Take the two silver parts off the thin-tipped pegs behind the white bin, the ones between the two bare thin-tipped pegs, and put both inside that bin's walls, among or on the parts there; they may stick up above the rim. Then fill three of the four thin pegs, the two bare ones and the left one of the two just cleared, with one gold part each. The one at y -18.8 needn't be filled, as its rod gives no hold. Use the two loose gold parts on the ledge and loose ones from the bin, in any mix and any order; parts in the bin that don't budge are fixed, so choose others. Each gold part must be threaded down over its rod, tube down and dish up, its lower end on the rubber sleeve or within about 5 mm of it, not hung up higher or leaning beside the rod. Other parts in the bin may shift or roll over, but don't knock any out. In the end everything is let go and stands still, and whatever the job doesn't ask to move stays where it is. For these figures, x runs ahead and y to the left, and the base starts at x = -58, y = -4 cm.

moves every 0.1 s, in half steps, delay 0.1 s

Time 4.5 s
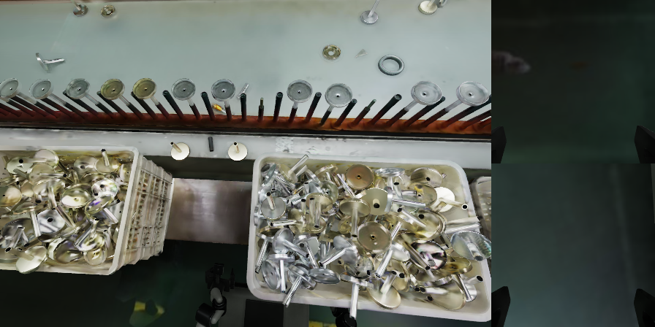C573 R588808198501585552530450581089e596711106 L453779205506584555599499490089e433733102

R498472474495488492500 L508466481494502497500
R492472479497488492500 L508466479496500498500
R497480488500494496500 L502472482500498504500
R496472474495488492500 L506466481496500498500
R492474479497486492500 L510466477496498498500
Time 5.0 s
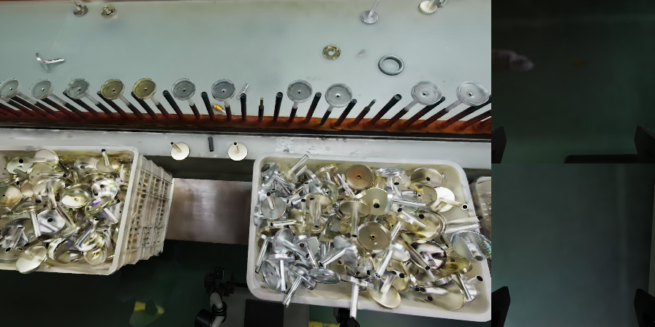C573 R589804194502587550520451585089e596701106 L454772201505584554599500490089e433723100

R499480488500492496500 L505470484
R498468476497488492500 L509464483496502498500
R492472481497486492500 L510464479496500498500
R497480490500492496500 L505470484
R498470474495488492500 L508466481496500498500
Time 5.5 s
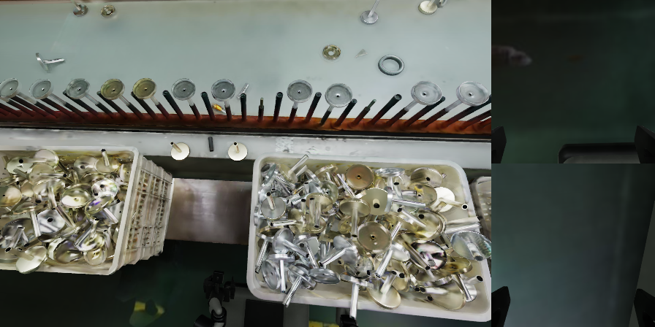C573 R590799189503588548507452588089e596692106 L455765198506585552599500489089e434713098

R492470481497488494500 L508462479498498500500
R496444478497480490500 L509450485496502498500
R501458484497486492500 L508454479498500500500
R495470494500492496500 L503466486
R497454486497486492500 L503460490498502500500
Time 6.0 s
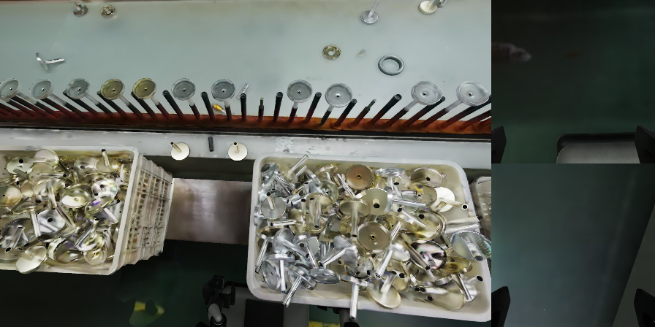C573 R590792185504589546494455589089e596681106 L457757195506586551599500489089e434702096

R489460487499486494500 L507462483496500500500
R497428488497478492500 L503444494496502498500
R499446492497486494500 L505448488498500500500
R496416496497478492500 L502442496498504500500
R497442494497488494500 L501450492500502502500
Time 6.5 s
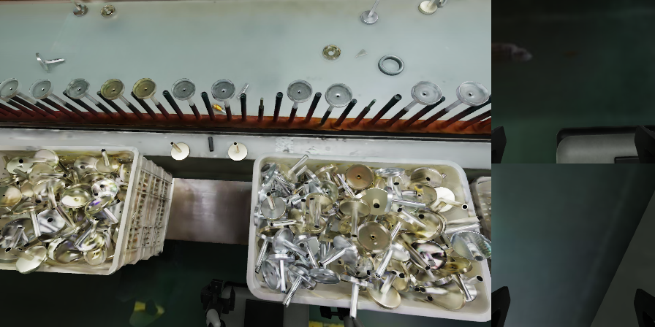C573 R590781182503589545479457588089e597668107 L457747194506587550599500488089e434691095

R497418490497478490500 L504442498498504498500
R497446488497486494500 L505450491498502500500
R497420488495478492500 L502442496498504498500
R499444490497486494500 L499450492500502502500
R497418490495478490500 L498440498498504500500
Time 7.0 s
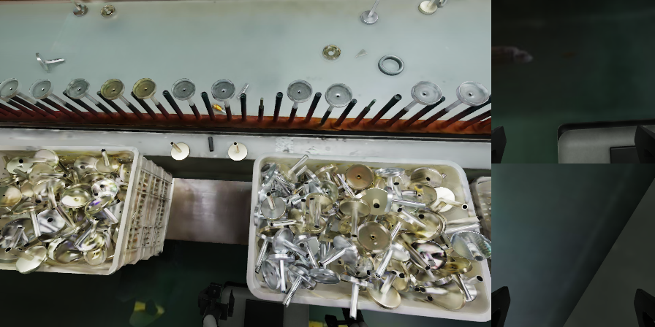C573 R590766181502590544463460584089e600652108 L458736193508587549599499486089e432678095

R497444494497486494500 L499448494500500502500
R497418492497478490500 L500440498498504500500
R499444494497486494500 L499448494500500502500
R497418490495478490500 L502440500498504498500
R499444492497486494500 L499448494500500502500
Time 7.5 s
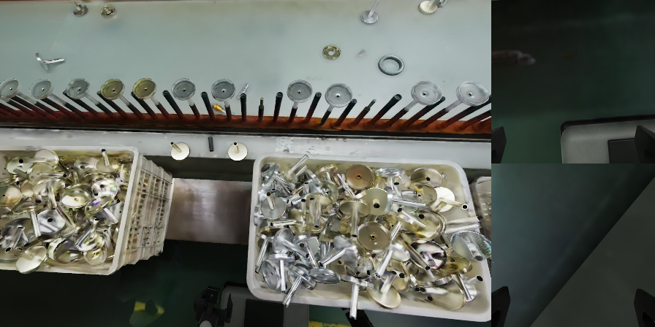C573 R590751180502591542448465578089e603635109 L458724193508587548599500484089e430666096

R497416492497478490500 L502440498498504498500
R499444492497486494500 L501450494498502502500
R497416492497478492500 L500442500498504498500
R499444494497486494500 L499450494500502502500
R497416492497478490500 L498440500498504498500
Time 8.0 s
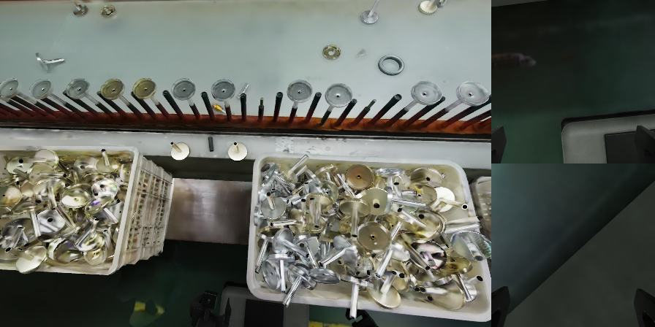C573 R590736178501592540434471569089e605619111 L458713192509587548598499482089e429654096

R497444494497488494500 L499448494500502502500
R499418490497480490500 L500440500498504498500
R501444494497486494500 L501448494500502502500
R499416492497478490500 L502440498498504498500
R500442496497486494500 L501450494498502502500
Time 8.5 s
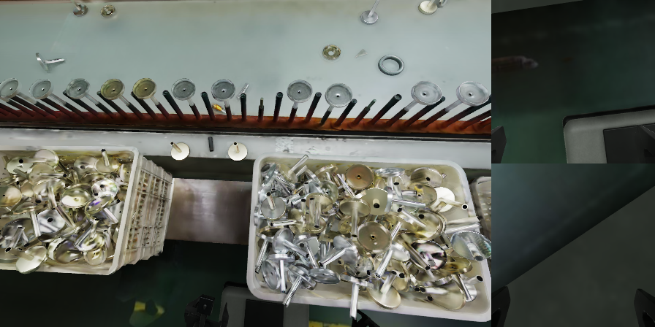C573 R590721177501592538422477559089e607602113 L458701192510588547598500479089e426641097

R497416494497478490500 L500442500498504498500
R499444494497486492500 L499450494500500502500
R499418492497478490500 L500440500498504498500
R499442494497486494500 L501450494498502502500
R501418490495478490500 L502440498498504498500
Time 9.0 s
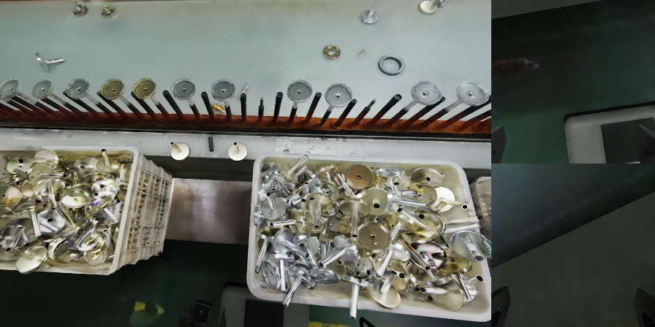C573 R591706176502593537413483546089e608586114 L458690192511588546597500477089e425629098

R500442496497486494500 L501450494500502502500
R499418494497480490500 L498438500498504500500
R500442496499486494500 L500448496500500502500
R499428492497482492500 L500444498500502500500
R500454496498490496500 L499458494500500502500
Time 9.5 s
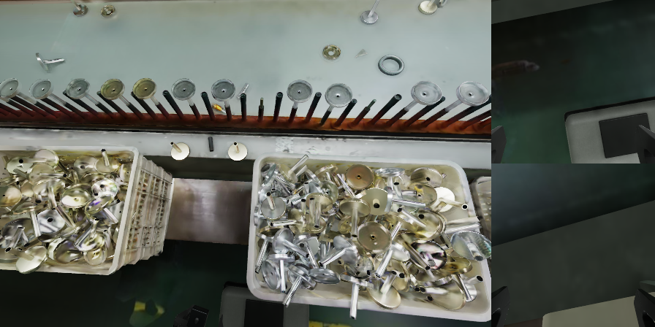C573 R591691175503594535406490533089e609570116 L458678192512588546597500475089e423617099

R497436494497484494500 L504450498498502498500
R496456496500488496500 L504464496
R498460496500490496500 L501468494
R496468496500492498500 L499474494
R495478494498494498500 L500482496
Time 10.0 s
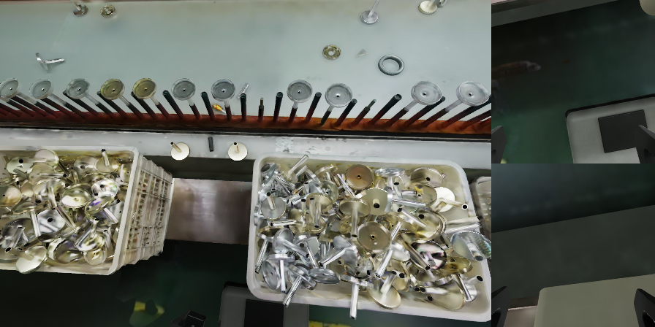C573 R592681174504594535403495524089e609559117 L459670191512588545596500474089e422608099

R494488499 L500490498
R492496499
R494498501
R494498501
R494500499
R496500500
